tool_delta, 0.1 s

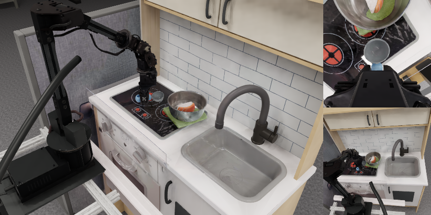R -50 515 755, 0 100 1, 3 1 -100, 21. Camera 658, 0 59 81, 100 0 0

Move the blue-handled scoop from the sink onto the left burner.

R494469506499499500479
